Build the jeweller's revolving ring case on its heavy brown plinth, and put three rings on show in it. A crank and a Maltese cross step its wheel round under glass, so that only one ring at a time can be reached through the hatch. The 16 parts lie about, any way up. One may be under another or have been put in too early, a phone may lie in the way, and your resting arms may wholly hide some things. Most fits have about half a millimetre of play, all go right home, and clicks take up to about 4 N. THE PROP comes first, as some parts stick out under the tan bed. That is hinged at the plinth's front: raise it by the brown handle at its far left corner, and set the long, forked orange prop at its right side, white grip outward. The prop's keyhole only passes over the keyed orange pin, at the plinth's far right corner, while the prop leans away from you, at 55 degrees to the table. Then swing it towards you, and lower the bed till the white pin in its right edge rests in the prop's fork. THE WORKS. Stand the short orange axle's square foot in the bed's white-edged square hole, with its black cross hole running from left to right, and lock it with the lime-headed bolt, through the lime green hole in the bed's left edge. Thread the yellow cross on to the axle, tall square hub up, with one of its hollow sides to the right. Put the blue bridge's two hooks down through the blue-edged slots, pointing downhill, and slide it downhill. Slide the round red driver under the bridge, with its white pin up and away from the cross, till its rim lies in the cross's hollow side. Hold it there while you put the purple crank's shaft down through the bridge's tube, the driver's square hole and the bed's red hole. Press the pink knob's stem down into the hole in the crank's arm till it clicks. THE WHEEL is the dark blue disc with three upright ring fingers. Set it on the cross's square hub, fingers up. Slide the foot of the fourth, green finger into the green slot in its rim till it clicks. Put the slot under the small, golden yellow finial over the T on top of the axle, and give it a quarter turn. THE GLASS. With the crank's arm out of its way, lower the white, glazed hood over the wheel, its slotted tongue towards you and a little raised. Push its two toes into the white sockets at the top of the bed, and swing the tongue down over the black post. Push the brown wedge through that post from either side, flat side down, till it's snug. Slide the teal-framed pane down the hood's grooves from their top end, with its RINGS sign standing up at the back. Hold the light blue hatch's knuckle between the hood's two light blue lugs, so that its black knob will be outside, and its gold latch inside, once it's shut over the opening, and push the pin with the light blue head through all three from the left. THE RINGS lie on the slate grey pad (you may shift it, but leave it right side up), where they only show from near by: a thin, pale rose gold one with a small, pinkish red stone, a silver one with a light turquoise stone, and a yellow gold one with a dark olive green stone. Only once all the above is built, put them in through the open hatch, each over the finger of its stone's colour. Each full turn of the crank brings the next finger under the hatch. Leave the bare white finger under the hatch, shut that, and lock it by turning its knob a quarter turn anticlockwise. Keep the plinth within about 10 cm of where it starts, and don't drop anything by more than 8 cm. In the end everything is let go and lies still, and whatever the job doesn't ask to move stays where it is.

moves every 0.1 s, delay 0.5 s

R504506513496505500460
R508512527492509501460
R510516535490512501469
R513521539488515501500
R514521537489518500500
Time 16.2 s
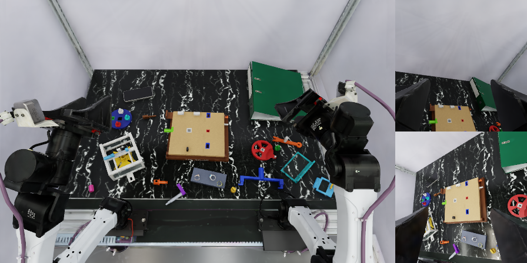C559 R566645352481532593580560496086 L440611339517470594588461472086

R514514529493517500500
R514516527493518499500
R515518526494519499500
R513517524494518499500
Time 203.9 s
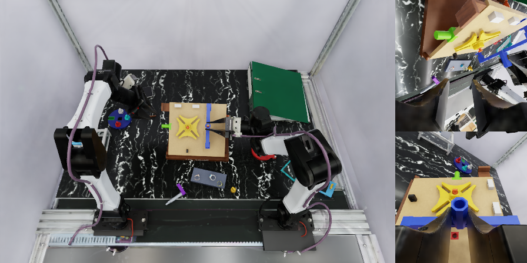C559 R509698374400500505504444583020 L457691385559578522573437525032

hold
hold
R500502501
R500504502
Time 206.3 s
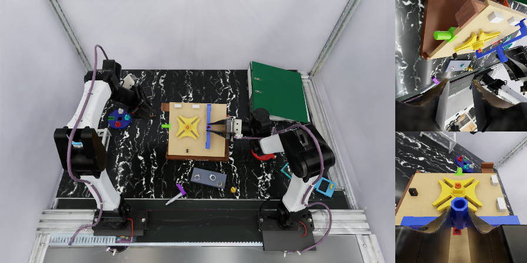C559 R510702375400499503503443582020 L457690385559578522573437525032

R501502505
R501502505
R501502505
R501502505
R501502505
R501502505
R500499503
R500497501
R500495500
R500492498
R499490496
R499488495
R499486493
R498484488
R499486489
R500488490501498502490
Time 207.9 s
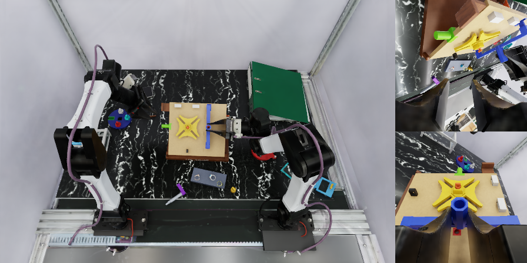C559 R510702376400500503502443582020 L457690385559578522573437525032

R500492491501497502490
R500494492501496502490
R500496493501496502490
R500498494501496502490
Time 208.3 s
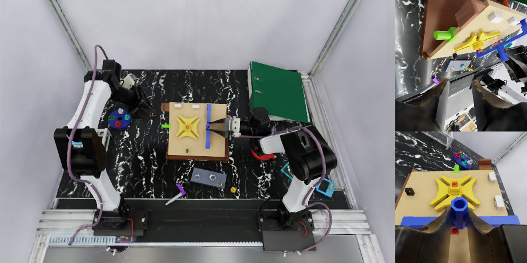C559 R510702377400501507506444583020 L457690385559578522573437525032

R501499494500496502490
R501500495500497501490
R500501496500497501490
R500502497
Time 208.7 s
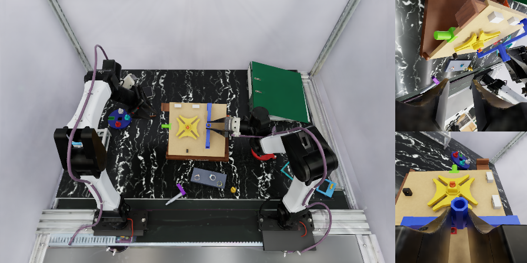C559 R510701377400501508506444582020 L457690385559578522573437525032

R500503498
R500504498
R501505499
R501506500
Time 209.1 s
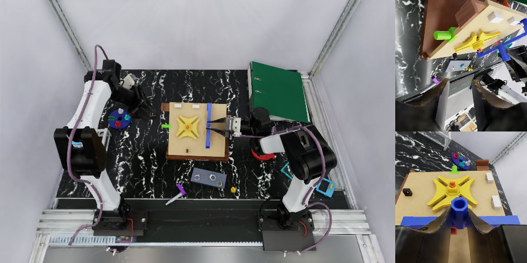C559 R510701377400500507506443582020 L457690385559578522573437525032

R501506500
R501506500
R501506500
R501506500
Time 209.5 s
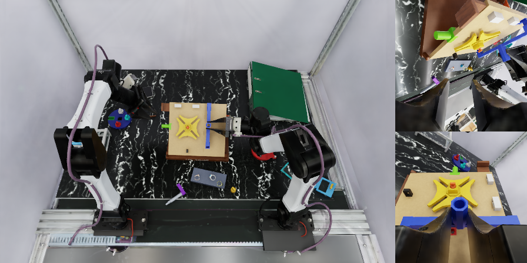C559 R510701377400499505505443582020 L457690385559578522573437525032

R501506500
R501506500
R501506500
R501506500
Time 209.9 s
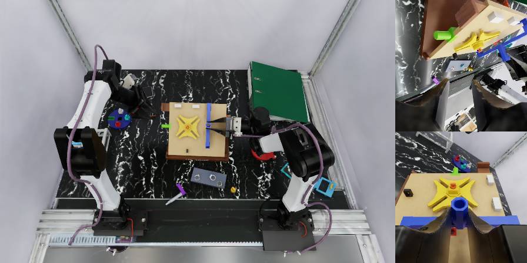C559 R510701377400499504504443582020 L457690385559578522573437525032

R501506500
R501506500
R501506500
R501506500
R501506500
R501504498
R501502496
R501500493
R500498491
R500496489
R500494487500500500490
R500492485
R499490483
R499491484
R498493485500496501490
R498496486500495501490
R498497487500495501490
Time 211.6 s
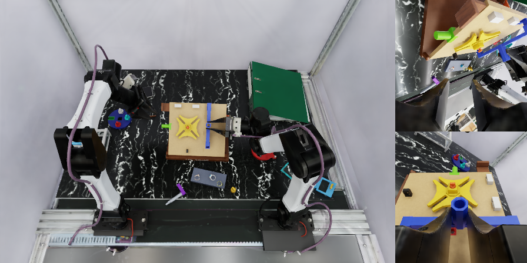C559 R510701377400499506506443582020 L457690385559578522573437525032

R498498488500495501490
R498500490500495501490
R498501491500495501490
R499502491500495501490
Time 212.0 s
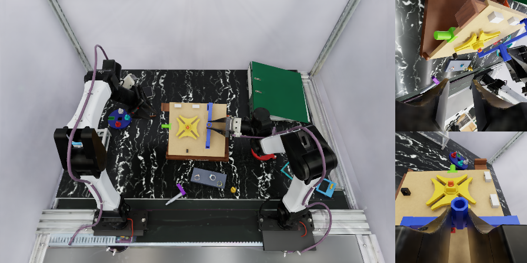C559 R510701377400499509508443582020 L457690385559578522573437525032

R499503493500496501490
R499504494499496500490
R500506495499497500490
R500507496498497500490
R500508497
R500509498
R500509498
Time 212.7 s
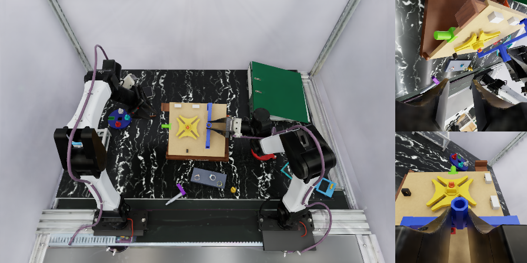C559 R510701377400498507507442581020 L457690385559578522573437525032

R501509498
R501508498
R501508498
R501508498
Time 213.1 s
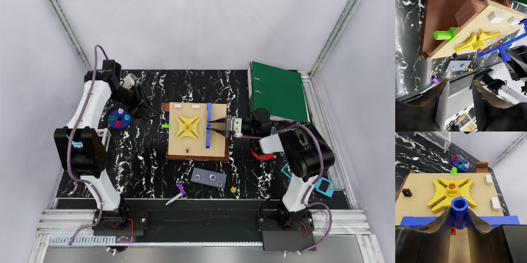C559 R510701377400498505506442581020 L457690385559578522573437525032

R501508498
R501508498
R501508498
R501508498
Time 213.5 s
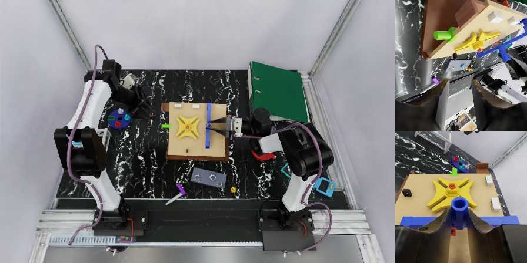C559 R510701377400497505505442581020 L457690385559578522573437525032

R501508498
R501508498
R501508498
R501508498
R501509497
R501509496497499498490
R501509495496499498490
R501510494495498498490
R501510494496498498490
R501510494496498498490
R501510494496498498490
R501510494496498498490
R501510494496498498490
R501510494496498498490
R501510494496498498490
R501510494496498498490
R501510494496498498490
R501510494496498498490
R501510494496498498490
R501510494496498498490
R501510494496498498490
R501507494498499499490
R501505494500500500490
R501506493
R501507492
R501507491
R500508491
R500509491
R500510491
R500510492
R500511493497499499490
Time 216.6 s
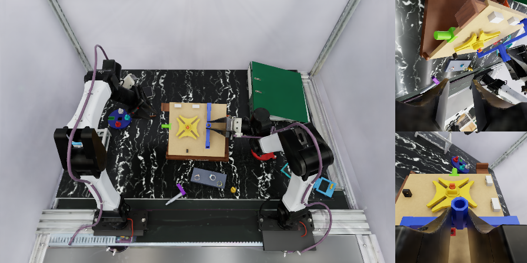C559 R510701377400497504505442581020 L457690385559578522573437525032

R500511493497499499490
R500511493497499499490
R500511493497499499490
R500511493497499499490
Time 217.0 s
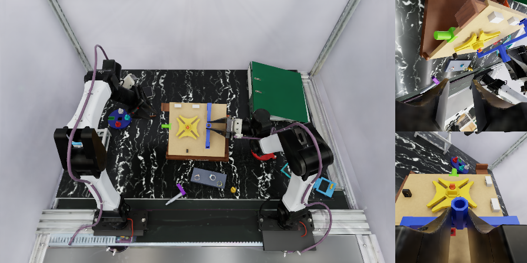C559 R510701377400497505506441580020 L457690385559578522573437525032

R500511493497499498490
R500511493497499498490
R500511493497499498490
R500511493497499498490
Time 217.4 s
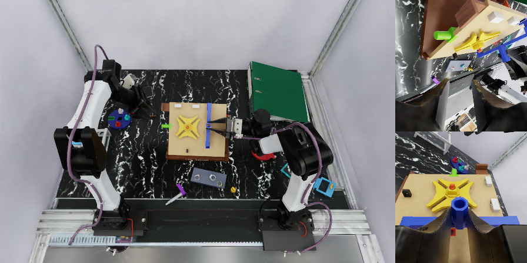C559 R510701377400496505506441580020 L457690385559578522573437525032

R500511493497499498490
R500511493497499498490
R500511494497499498490
R500511494497499498490
R500511494497499498490
R500508493497499498490
R499505493497499498490
R499502493497499498490
R499500493497499498490
R499499494497499499490
R500499495496499499490
R501499496496499499490
R501499496497499499490
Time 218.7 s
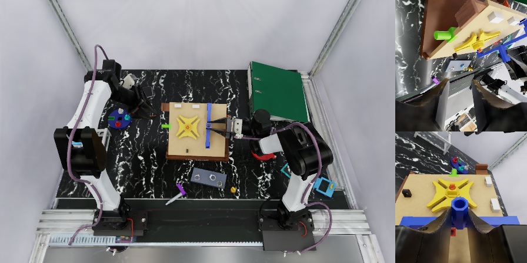C559 R510701377400496504506440580020 L457690385559578522573437525032

R501500496497499499490
R501500496497499499490
R501500497497499499490
R501501497497499499490
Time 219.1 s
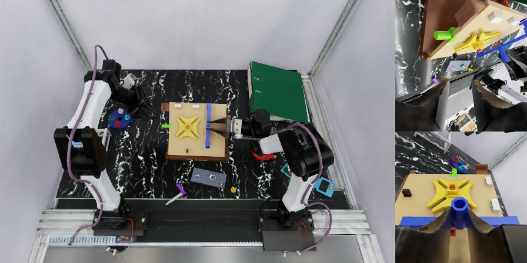C559 R510701377400497505506440580020 L457690385559578522573437525032

R501501497497499499490
R501501497497499499490
R501501497497499499490
R501500497497499500490
R501500497
R500500497
R500500497
R500500497
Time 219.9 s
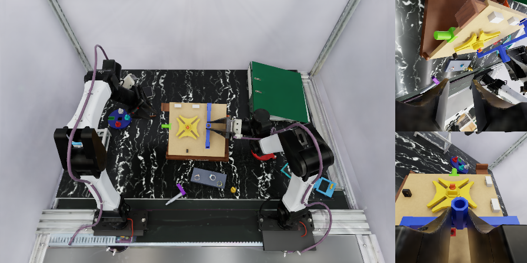C559 R510701377400497505506440580020 L457690385559578522573437525032

R500500497
R500500498
R500498498
R500496498
R500496498
R500497499
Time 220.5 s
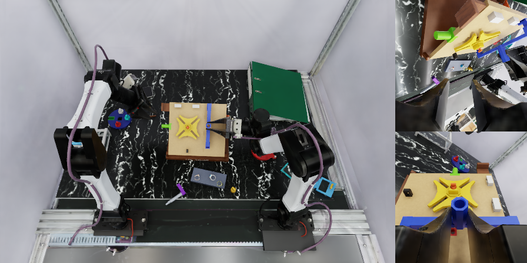C559 R510702376400498505505442581020 L457690385559578522573437525032

R500498500
R500499501
R500500502
R500501502
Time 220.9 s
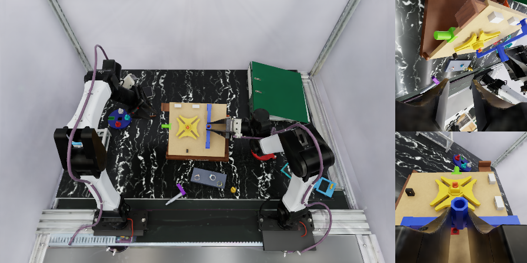C559 R510702376400498505505443582020 L457690385559578522573437525032

R500502503501500500490
R500502504
R500503504
R500504505
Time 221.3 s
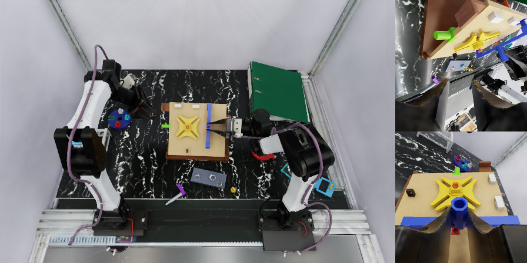C559 R510702376400498505505444583020 L457690385559578522573437525032

R500505506
R499507507
R499508508
R499510509
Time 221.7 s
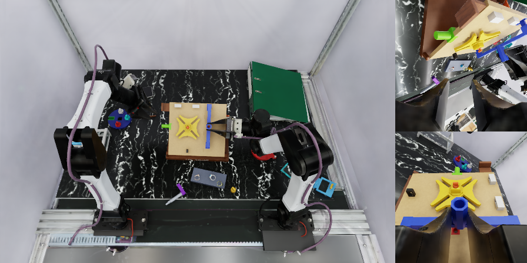C559 R510702376400498504505444582020 L457690385559578522573437525032

R500511509
R500508507
R500505505
R500504504
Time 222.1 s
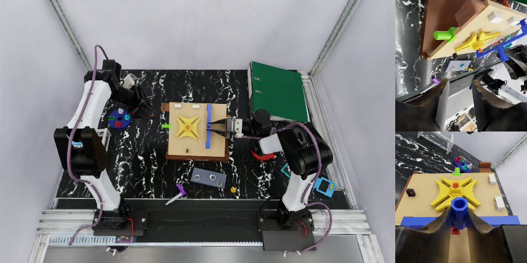C559 R510702376400497504505444582020 L457690385559578522573437525032

R500504504
R500504504
R500503504
R500502503
